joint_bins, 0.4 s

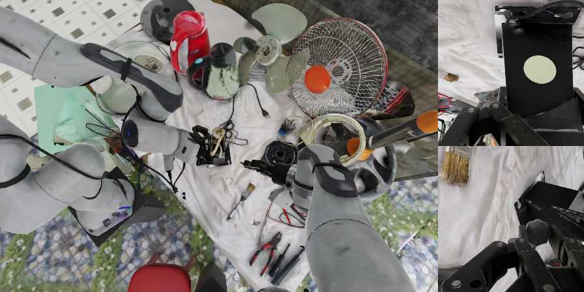R joints 4 25 8 -127 63 120 -64, 447 -6 80, -25 77 -59, -29 52 80, 30. L joints 90 46 -82 -159 137 160 -78, 397 127 101, 52 -35 -78, 59 80 3, 71. Camera 241 -52 875, 21 22 -95, 71 -70 0

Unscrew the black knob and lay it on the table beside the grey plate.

145 126 122 123 104 162 164 0 109 141 109 116 109 55 77 88
